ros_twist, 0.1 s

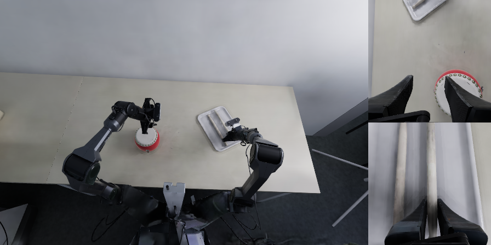R 367 -293 20, 42 24 -88, 48 -88 -1, 14. L 333 121 220, 30 -37 -88, -94 1 -33, 49. Camera -120 -38 1068, 46 1 -89, 6 -100 1

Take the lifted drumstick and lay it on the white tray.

right_twist: {linear: {x: 0.006, y: 0.021, z: 0.010}, angular: {x: -0.01, y: -0.01, z: 0.04}}
right_gripper: {position: 0.000}
left_twist: {linear: {x: 0.000, y: 0.000, z: 0.000}, angular: {x: 0.00, y: 0.00, z: 0.00}}
left_gripper: {position: 0.050}
